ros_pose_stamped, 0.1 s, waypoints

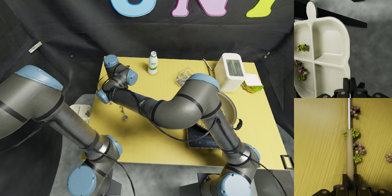R 528 245 20, -10 -3 -99, -32 95 0, 12. L 397 574 -7, 1 -50 -86, -2 86 -50, 5. Camera -37 54 986, 50 1 -87, 5 -100 2
right_pose: {position: {x: 0.5280, y: 0.2454, z: 0.0200}, orientation: {x: 0.160, y: -0.986, z: 0.007, w: 0.051}}
right_gripper: {position: 0.0116}
left_pose: {position: {x: 0.3969, y: 0.5741, z: -0.0073}, orientation: {x: -0.013, y: 0.965, z: -0.260, w: 0.002}}
left_gripper: {position: 0.0053}

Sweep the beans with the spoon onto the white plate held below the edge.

right_pose: {position: {x: 0.5190, y: 0.2597, z: 0.0193}, orientation: {x: 0.169, y: -0.984, z: 0.008, w: 0.052}}
right_gripper: {position: 0.0000}
left_pose: {position: {x: 0.3965, y: 0.5742, z: -0.0072}, orientation: {x: -0.018, y: 0.965, z: -0.260, w: 0.004}}
left_gripper: {position: 0.0000}
